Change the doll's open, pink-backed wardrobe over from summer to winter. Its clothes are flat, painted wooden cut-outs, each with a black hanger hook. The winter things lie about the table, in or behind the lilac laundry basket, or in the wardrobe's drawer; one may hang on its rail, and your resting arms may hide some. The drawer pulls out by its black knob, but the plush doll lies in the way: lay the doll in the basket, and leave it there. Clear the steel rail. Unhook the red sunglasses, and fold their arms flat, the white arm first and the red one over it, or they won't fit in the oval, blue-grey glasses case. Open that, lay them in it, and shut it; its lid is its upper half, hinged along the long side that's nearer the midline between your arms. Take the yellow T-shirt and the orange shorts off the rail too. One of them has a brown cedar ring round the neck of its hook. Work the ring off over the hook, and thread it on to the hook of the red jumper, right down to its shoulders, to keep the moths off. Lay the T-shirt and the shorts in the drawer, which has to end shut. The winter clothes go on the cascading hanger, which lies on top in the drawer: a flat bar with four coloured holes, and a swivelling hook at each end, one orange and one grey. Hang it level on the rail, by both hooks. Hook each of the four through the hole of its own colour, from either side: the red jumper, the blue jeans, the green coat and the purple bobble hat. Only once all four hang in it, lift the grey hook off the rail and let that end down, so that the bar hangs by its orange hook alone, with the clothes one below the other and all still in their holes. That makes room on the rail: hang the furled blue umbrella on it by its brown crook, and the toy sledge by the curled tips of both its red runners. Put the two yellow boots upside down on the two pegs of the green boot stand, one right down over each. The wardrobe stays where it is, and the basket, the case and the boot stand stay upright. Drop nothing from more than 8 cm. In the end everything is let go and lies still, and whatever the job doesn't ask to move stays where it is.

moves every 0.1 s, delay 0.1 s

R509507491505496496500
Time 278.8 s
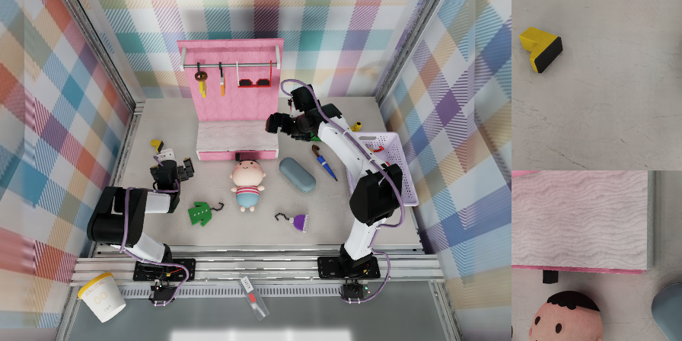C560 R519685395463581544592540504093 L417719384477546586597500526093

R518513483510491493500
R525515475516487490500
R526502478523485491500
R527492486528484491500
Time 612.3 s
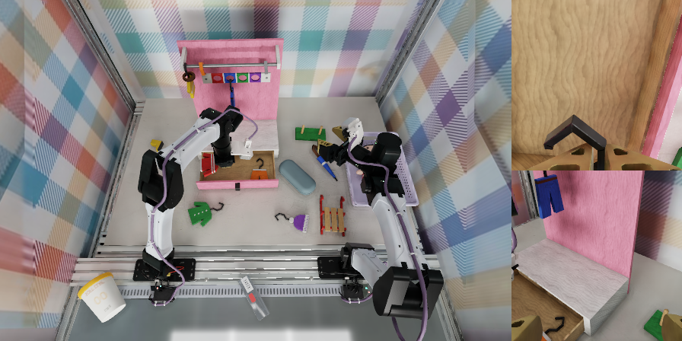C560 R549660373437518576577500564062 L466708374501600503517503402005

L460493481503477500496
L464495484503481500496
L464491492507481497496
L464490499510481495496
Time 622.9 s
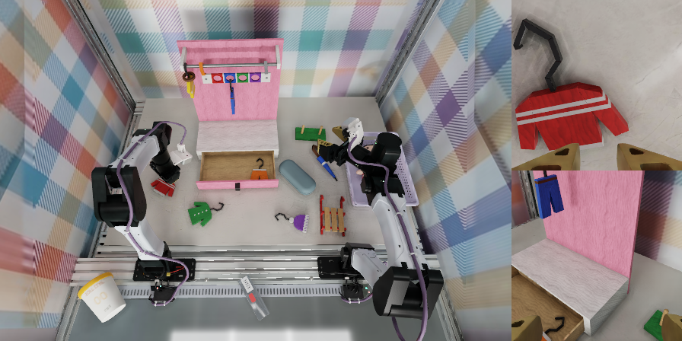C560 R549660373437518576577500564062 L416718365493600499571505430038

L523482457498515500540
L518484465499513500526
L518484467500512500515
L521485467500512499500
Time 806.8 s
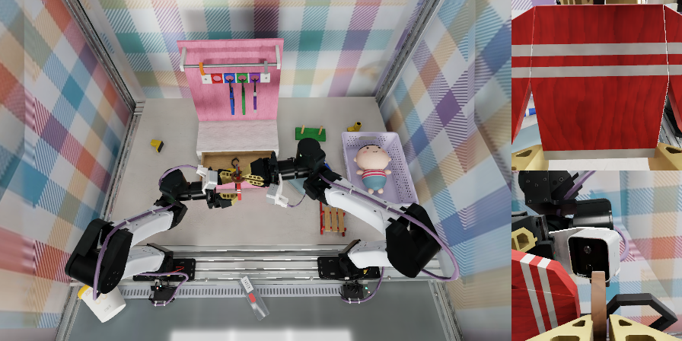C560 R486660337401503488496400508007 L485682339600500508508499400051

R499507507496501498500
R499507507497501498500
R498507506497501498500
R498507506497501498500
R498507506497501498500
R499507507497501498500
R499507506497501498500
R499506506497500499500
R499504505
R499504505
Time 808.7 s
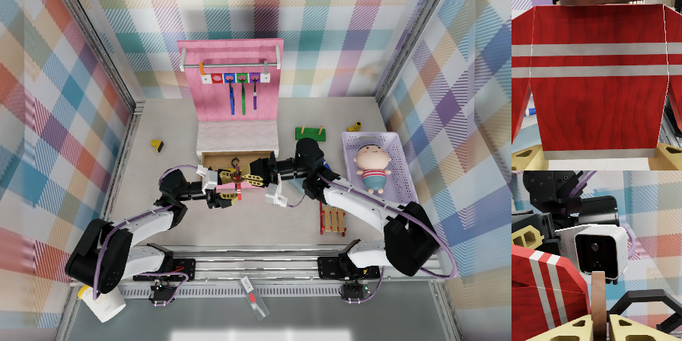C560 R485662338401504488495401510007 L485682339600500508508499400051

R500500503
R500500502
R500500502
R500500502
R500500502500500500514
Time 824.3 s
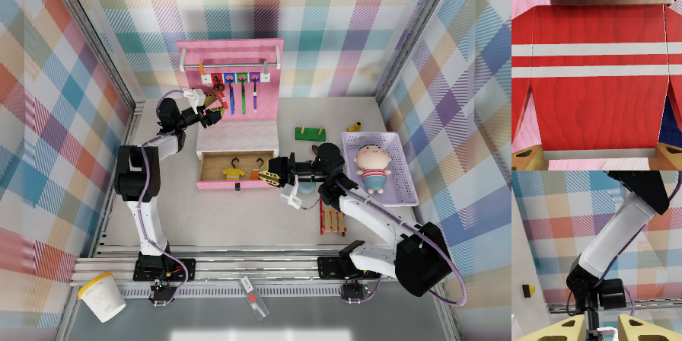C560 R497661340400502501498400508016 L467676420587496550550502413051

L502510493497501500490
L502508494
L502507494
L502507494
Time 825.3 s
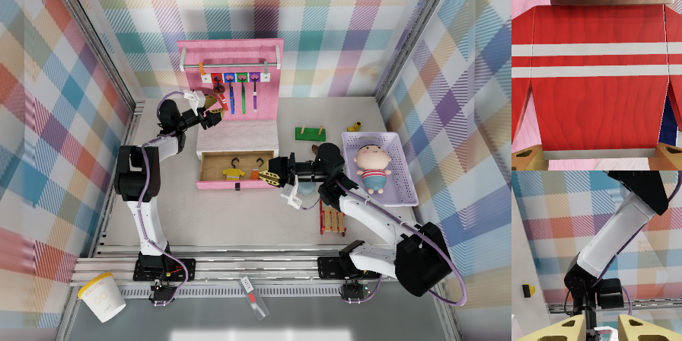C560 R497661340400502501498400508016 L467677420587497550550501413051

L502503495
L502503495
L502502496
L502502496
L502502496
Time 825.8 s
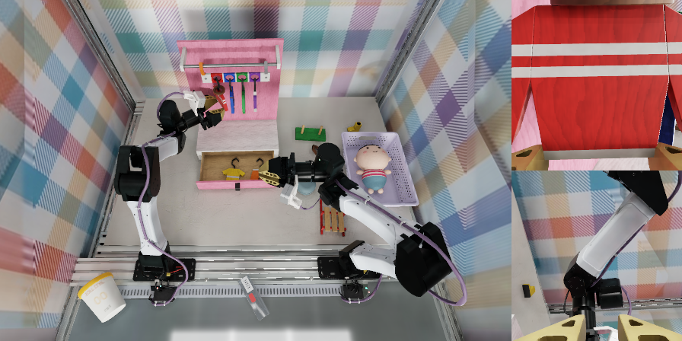C560 R497661340400502501498400508016 L467678420587497550550500413051

L502501496
L502501496
L502501496
L502501496
L502501496
L502500497
L502500497
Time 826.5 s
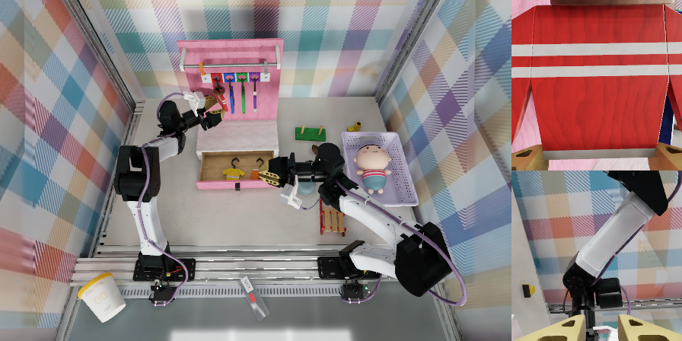C560 R497661340400502501498400508016 L467678419587497550550500413051

L501500498
hold
hold
R498501497494505503485 L501500498499500500514
R495503493489510505485 L502500498499500500507
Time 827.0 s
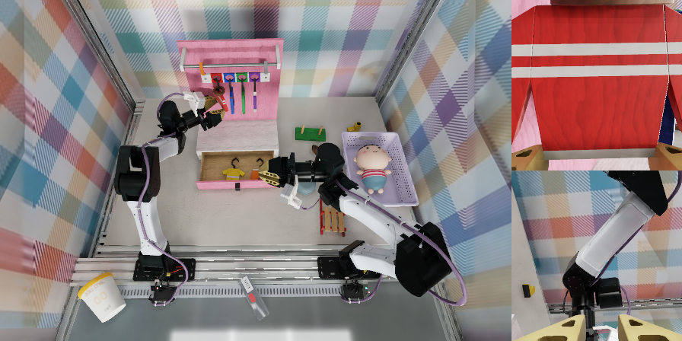C560 R498662340400502502498400509004 L467678419587497550550500413051

R494502491484515507500 L501500498499500500505
R494494492484519509500 L500497499
R496488497484522511500 L496496498500499500500
R497490501482524511500 L492496495499498500500
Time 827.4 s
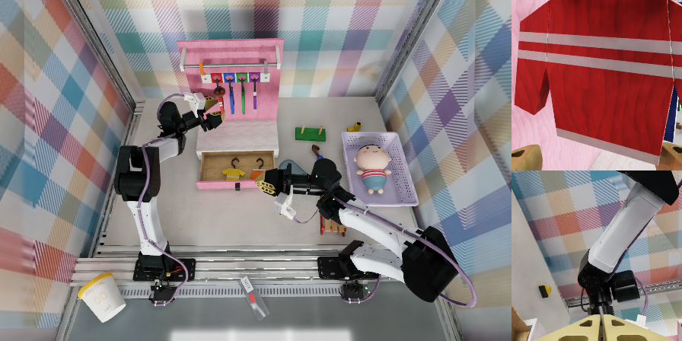C560 R495666335401500511502403523000 L467679419587498550550499413058

R498493504482524511500 L480496488498496500500
R499494505482525511500 L469492482498493500500
R502492508487520510500 L470486486500493500500
R504491509489519510500 L469480484502493500500
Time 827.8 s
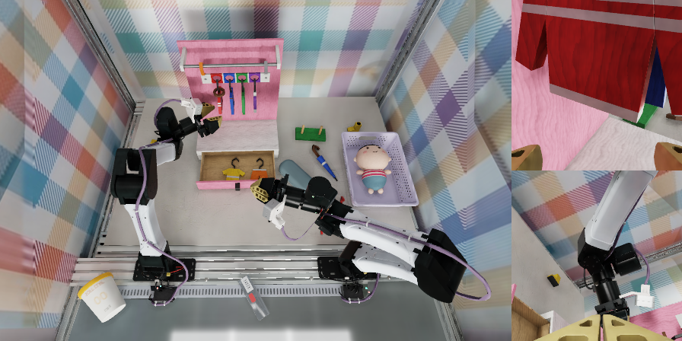C560 R491668332404499529512408538000 L462683415585501553553495415058

R505490509490518510500 L471481480503494500500
R503491505489518510500 L467484473502493500500
R503489503492513509500 L474483481504494500500
R504490505492514509500 L474480480506495500500
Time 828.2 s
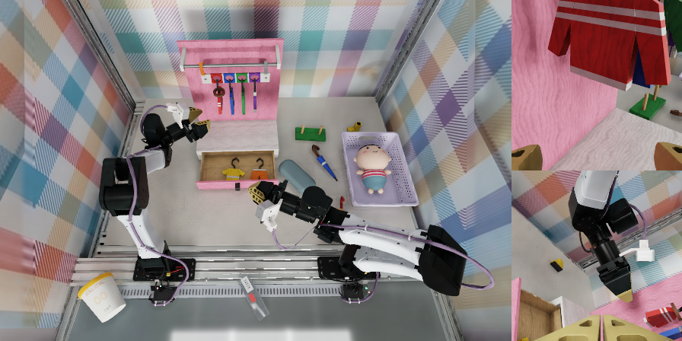C560 R490669332410500543522414546000 L450680408579502561561493421058

R504493506491515509500 L475479477506496500500
R501496502490515509500 L469480471505495500500
R501496504492513508500 L476479477506496500500
R501501507492514508500 L478478476507497500500
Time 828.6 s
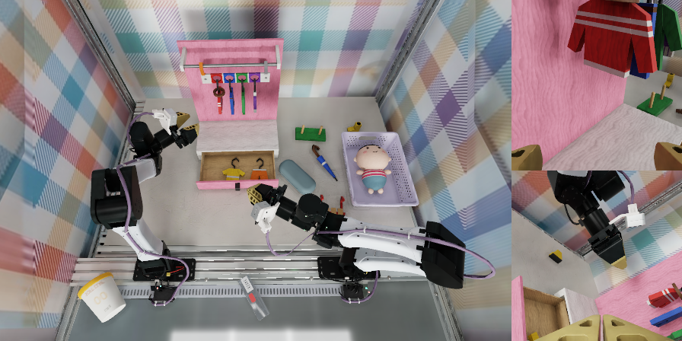C560 R489670332415501552530419550000 L441677401575500566566494425058

R501502508491515508500 L477481474506497500500
R499504506490516509500 L470483469505496500500
R501500506492513509500 L478482477505497500500
R501499507492514509500 L480481476506498500500
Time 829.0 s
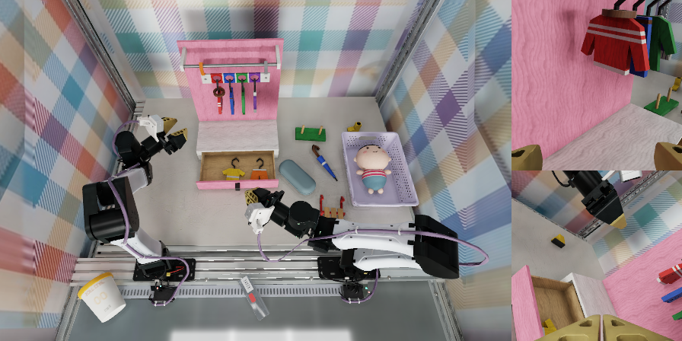C560 R488676332421505561537424553000 L432674393570498571571495430058

R500499508492515510500 L478483474505498500500
R496502506490515510500 L471484468504496500500
R497497506493512510500 L478484476505497501500
R497492507493513512500 L481483475505498501500
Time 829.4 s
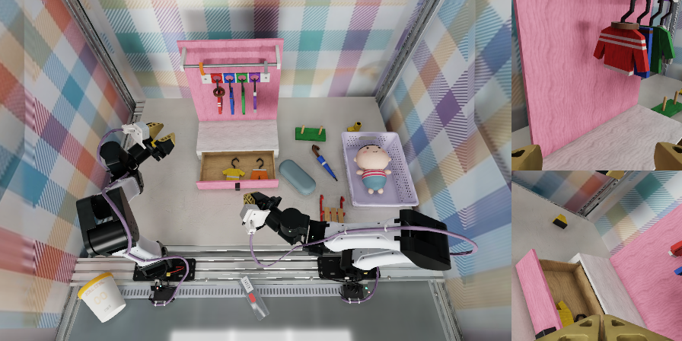C560 R487682333428510569542428555000 L425672387566495575575496434058

R495489508492514514500 L479485474504498501500
R492492506491515513500 L472486468503496500500
R494489506493513512500 L480486475503498501500
R494494507491515513500 L494489485503501501500
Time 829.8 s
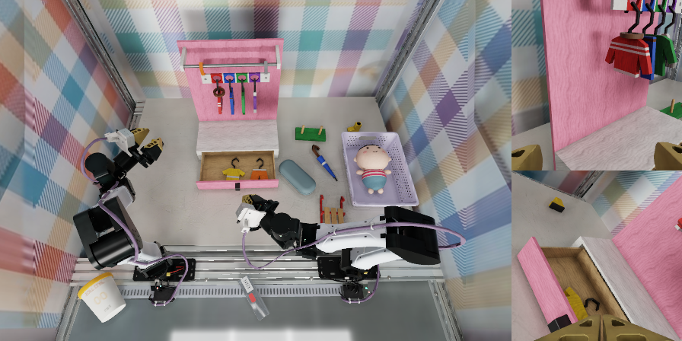C560 R486686334437514576552434555000 L415668378561493579579498439058

R492502508488518512500 L502493493502503501500
R490511508485521512500 L503497496
R491517508483522510500 L501498497
R495521510482523510500 L500499498
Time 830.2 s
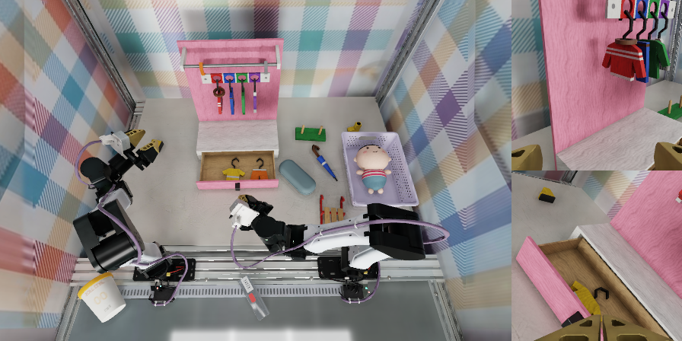C560 R483689336446518582564445554000 L415666377563492577578499437058

R496524511482524509500
R498527512482524509500
R499529511482523508500
R502530513482523508500
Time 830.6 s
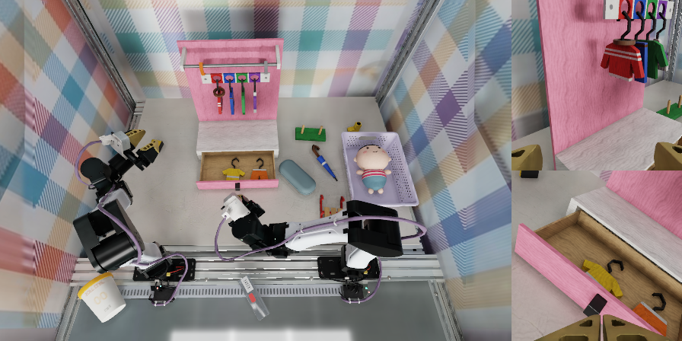C560 R479699339463531588580462547000 L416666377563492577577500437058

R504530515482523507500
R506531517482523507500
R508531520482523507500
R508533520482522507500
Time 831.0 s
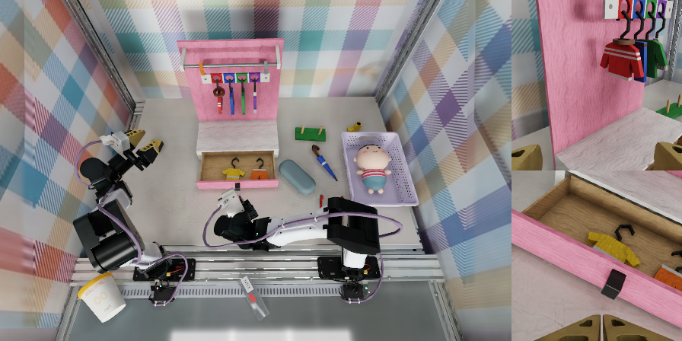C560 R478708344478544587591477535000 L415666376563492577577500436058

R507534519481521507500
R507524511486515504500
R506522510487513504500
R505520508488512503500
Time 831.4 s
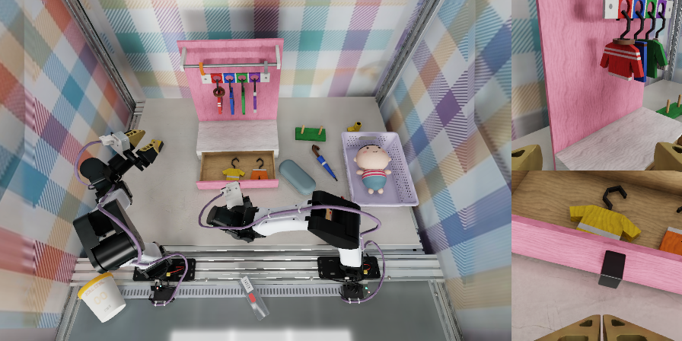C560 R479716348487555583597488523000 L415666376563492577577500436058

R503519511488513503500
R504515509491510501500
R506513507492508500500
R505511505493507500500
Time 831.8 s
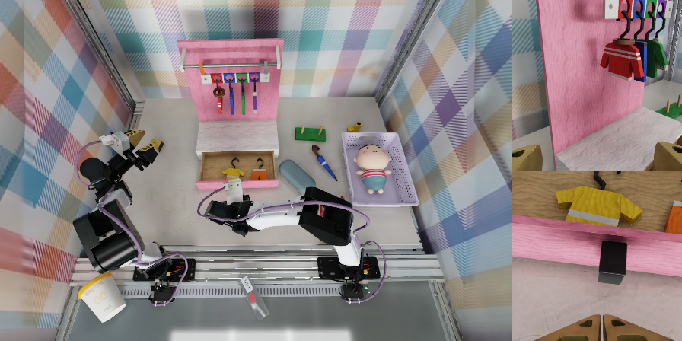C560 R479721351492562578599496513000 L415666376563492577577500436058

R504511506493507500500
R504510507493507499500
R505510507494507499500
R505510506494507499500
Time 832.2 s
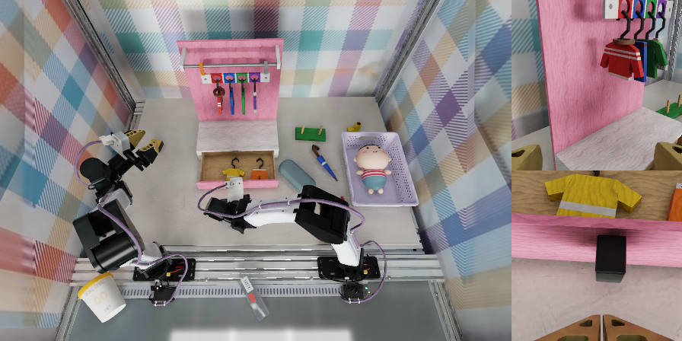C560 R478724353494567574600500508000 L415666376563492577577500436057

R505510506494506499500
R505507504495505498500
R505504503497503497500
R505502502498502496500
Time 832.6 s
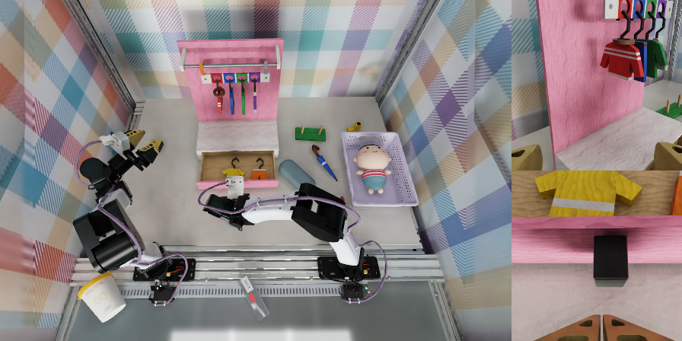C560 R478726354495569572600503504000 L415666376563492577577500436058

R504502502499502496500
R504501502499502496500
R504501502499502496500
R505501502499501496500
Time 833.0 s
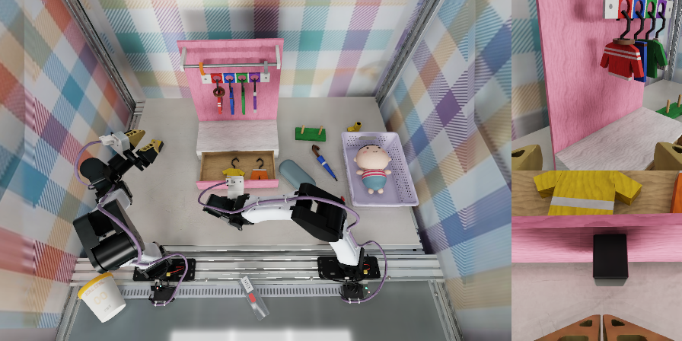C560 R478726354495570572600503503000 L415666376563492577577500436058

R505501502499501496500
R505501502499501496500
R505502502499501495500
R505501502499501495500
R505501502499501496500
R505501502499501496500
R505501502499501496500
R506501502499501495500
R506501502499501495500
R506501503499501495500
R505501503499501496500
R505501503499501496500
R505501503499501496500
R506501503500501495500
R506501503500502495500
R505501502500501496500
R504500502500501496500
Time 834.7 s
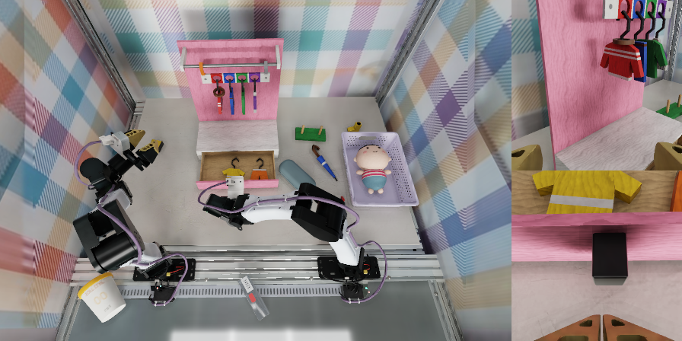C560 R478726353496570571600503503000 L415666376563492577577500436057

R504500502500501497500
R504500503500501497500
R504500503500501497500
R504500502500501497500
R504500508500501497500
R503500515500501497500
R503500524500501497500
R502500531500500496500
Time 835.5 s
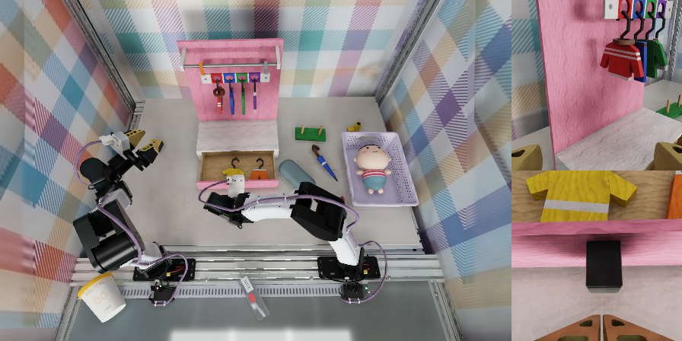C560 R479726356497570571600502502000 L415666376563492577577500436057

R500500538500499496500
R498499544501499497500
R498499549
R497498551
